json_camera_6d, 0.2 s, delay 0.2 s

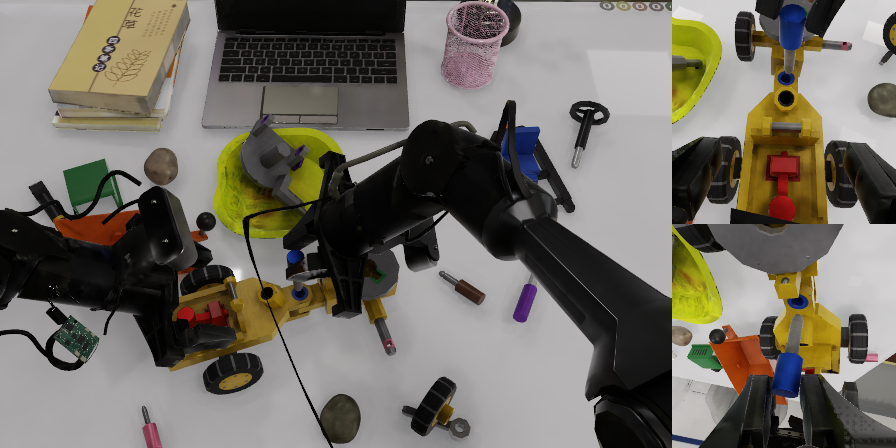R -37 32 689, -60 37 71, 9 91 -40, 17. L -130 74 701, 65 22 72, 33 78 -53, 79. Camera 726, 0 -56 -83
{"right": {"position": [-0.037, 0.032, 0.689], "rotation": [0.794, 0.179, 0.581, 0.087, 0.912, -0.400], "gripper": 0.017}, "left": {"position": [-0.130, 0.074, 0.701], "rotation": [0.680, -0.586, -0.440, 0.330, 0.781, -0.531], "gripper": 0.079}}

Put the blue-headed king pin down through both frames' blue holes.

{"right": {"position": [-0.037, 0.037, 0.700], "rotation": [0.796, 0.178, 0.579, 0.083, 0.915, -0.395], "gripper": 0.000}, "left": {"position": [-0.130, 0.074, 0.701], "rotation": [0.679, -0.587, -0.441, 0.330, 0.781, -0.530], "gripper": 0.080}}
